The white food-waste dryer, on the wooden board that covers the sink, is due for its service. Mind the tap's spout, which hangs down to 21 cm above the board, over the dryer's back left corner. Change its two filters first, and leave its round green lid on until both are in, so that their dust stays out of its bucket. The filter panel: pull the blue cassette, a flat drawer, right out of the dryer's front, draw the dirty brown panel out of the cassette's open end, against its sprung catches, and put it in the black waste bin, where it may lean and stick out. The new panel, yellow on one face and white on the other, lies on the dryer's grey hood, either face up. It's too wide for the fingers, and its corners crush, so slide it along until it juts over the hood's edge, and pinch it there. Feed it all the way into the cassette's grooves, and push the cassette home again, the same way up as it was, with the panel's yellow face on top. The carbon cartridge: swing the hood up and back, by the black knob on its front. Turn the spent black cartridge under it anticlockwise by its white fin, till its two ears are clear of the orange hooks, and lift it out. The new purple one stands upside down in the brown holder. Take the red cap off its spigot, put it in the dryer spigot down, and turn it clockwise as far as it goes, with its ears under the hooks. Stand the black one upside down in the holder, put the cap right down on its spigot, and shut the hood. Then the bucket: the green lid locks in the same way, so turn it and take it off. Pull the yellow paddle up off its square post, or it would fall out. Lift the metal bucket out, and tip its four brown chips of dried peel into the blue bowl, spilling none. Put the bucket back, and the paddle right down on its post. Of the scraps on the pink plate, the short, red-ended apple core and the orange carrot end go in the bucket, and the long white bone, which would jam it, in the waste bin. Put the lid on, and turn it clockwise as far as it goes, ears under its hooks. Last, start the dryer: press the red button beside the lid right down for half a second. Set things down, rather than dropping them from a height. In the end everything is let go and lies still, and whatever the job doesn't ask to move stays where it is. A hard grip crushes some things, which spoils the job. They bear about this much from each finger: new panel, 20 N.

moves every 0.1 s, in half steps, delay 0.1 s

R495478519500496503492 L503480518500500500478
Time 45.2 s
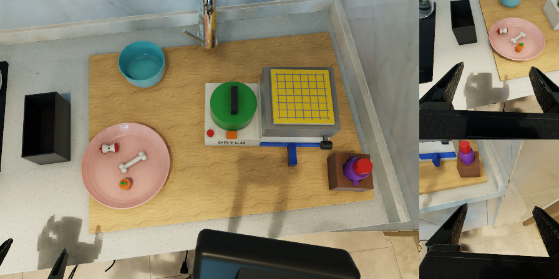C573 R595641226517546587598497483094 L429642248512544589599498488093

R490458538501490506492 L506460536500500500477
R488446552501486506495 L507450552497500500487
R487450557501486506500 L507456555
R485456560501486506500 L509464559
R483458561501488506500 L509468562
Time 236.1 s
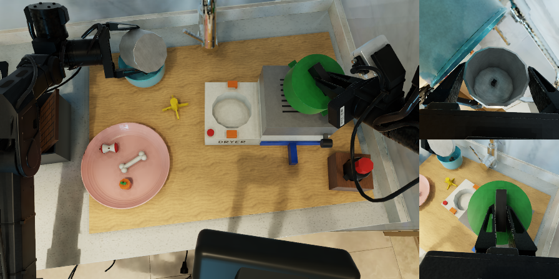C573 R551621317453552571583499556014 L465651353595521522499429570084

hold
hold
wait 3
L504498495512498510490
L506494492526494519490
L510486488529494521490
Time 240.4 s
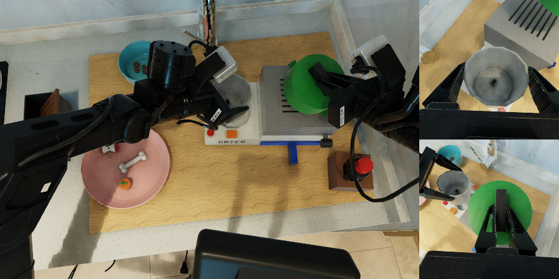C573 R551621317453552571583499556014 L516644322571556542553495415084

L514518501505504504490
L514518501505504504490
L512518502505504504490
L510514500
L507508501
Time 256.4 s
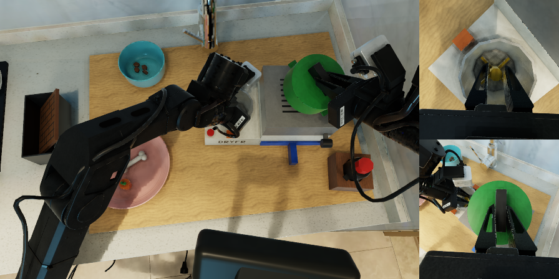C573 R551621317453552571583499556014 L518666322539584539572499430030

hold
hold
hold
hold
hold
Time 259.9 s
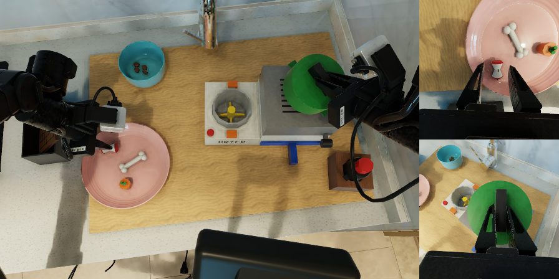C573 R551621317453552571583499556014 L448661302537593500500500400032

L480500502503504497500
L485500503
L489500504503504497500
L490500502504506498500
L487500503
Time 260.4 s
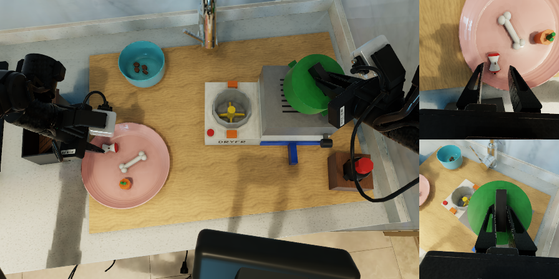C573 R551621317453552571583499556014 L444662300539592497496499400032

L489500504504502498500
L495496506
L500496510
L502494510
L502494510
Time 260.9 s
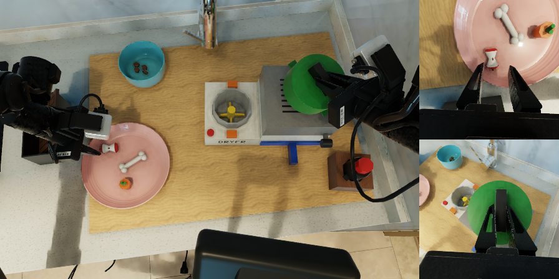C573 R551621317453552571583499556014 L442663299539592496495498400032

L502494510
L502494510506502499500
L501494508
L501496506
L502498504
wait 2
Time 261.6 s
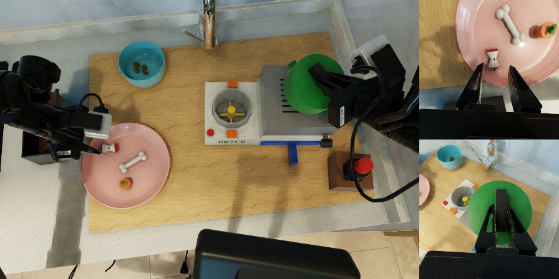C573 R551621317453552571583499556014 L442663300539592497494499400032

hold
L502504501501500498510
L503508503501498498510
L504512501500498497505
L507514498
L507516498
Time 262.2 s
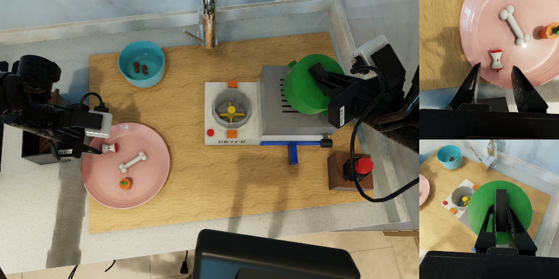C573 R551621317453552571583499556014 L443664301540592499495501400041

L505518497
L505518497
L505516497
L507516495
L504518495
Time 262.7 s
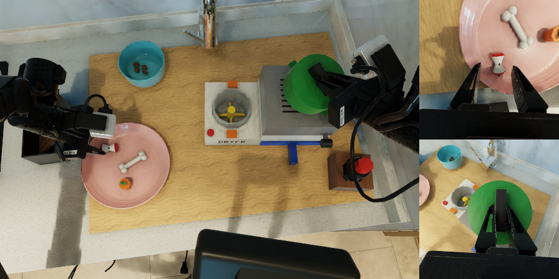C573 R551621317453552571583499556014 L444667302541591499495502400041

L504518495
L504518495
L504518495
L504518495
L504518495
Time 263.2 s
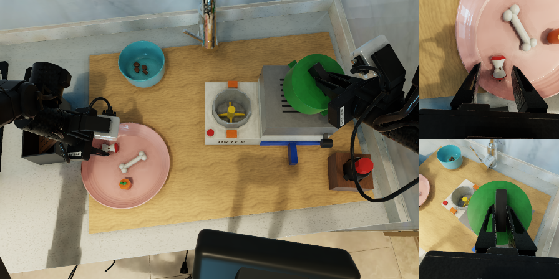C573 R551621317453552571583499556014 L445670302541591499495502400041

L505518494
L502514494
L501508496
L501504496
L501502496
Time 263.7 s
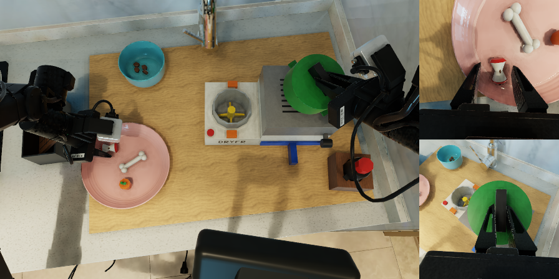C573 R551621317453552571583499556014 L445672301541591499495501400041

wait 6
L500506497500500500493
L501510496500500500493
L501508496
L501504498
hold
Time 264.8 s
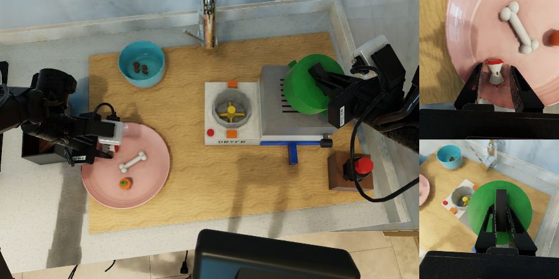C573 R551621317453552571583499556014 L445673300541591498495500400035

hold
hold
L500502500500500500466
L500500500500500500466
L500500500500500500480
L500500500500500500486
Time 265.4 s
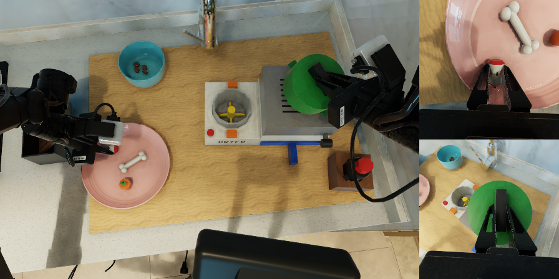C573 R551621317453552571583499556014 L445674300541591498495501400015

L500500500500500500486
L500500500500500500486
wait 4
L502472501
L503446500
L524438509507490498490
L542438519514482496490
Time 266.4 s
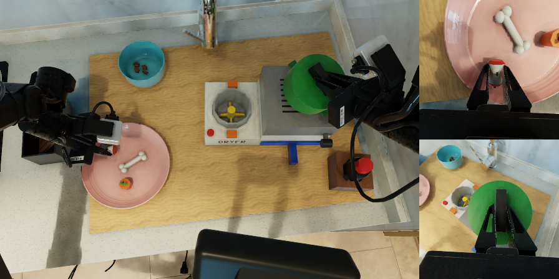C573 R551621317453552571583499556014 L446669299541591497497498400015

L559450517515480494490
L562460512512478495490
L568470512509478495490
L568474512508476496490
L568476512508478496490
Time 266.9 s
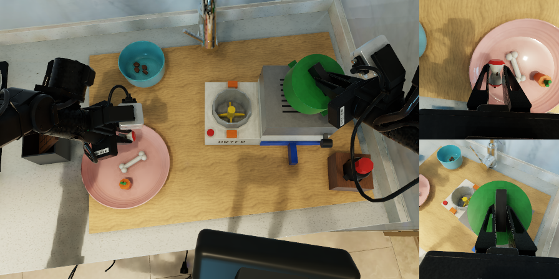C573 R551621317453552571583499556014 L462660304541590515522506403015

L569476510507478498490
L568476512507478498490
L571474511505478497490
L570472516505478497490
L571472517505478497490
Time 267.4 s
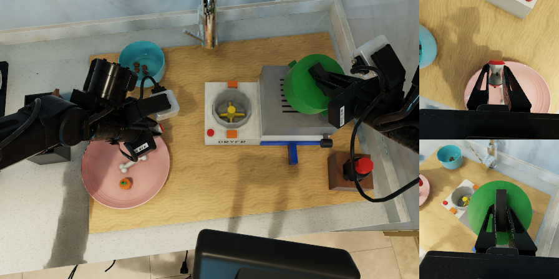C573 R551621317453552571583499556014 L476655306538589526542509410015

L570478519503478497490
L571482517501478496490
L570486519499478494490
L570492519499478494490
L570498521499476494490
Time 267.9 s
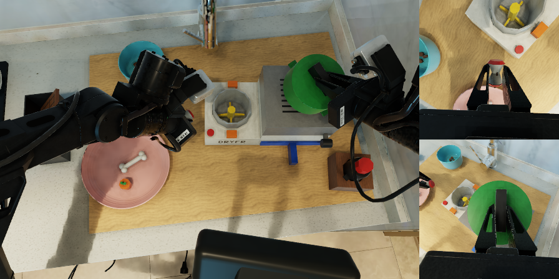C573 R551621317453552571583499556014 L493649312533587537564508424015

L572504523498476493490
L572510523495478493490
L569514523494478495490
L545514514497486497490
L535524511497490497490
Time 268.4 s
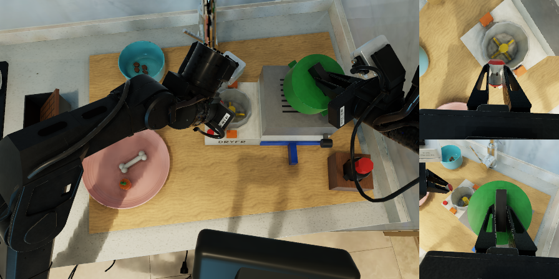C573 R551621317453552571583499556014 L507649317530586541578503437015

L528528510497490497490
L530524514500490497490
L521518506498494499490
L509520502
L502520501
